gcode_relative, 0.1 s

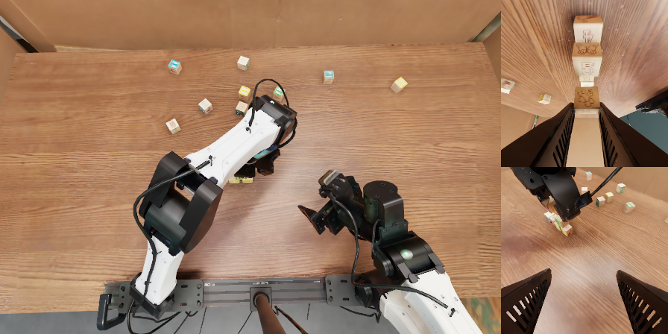R 218 -131 122, 57 51 -64, 66 -75 0, 94. L 305 87 100, 0 51 -86, -100 0 0, 29. Camera 66 33 790, 32 -1 -95, -3 -100 0

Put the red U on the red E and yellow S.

T1 G91 G1 X0.0 Y0.0 Z0.0 A0.0 B0.0 C0.0 S94.4
T2 G91 G1 X-0.2 Y-0.6 Z-1.1 A0.1 B0.1 C-0.1 S18.6
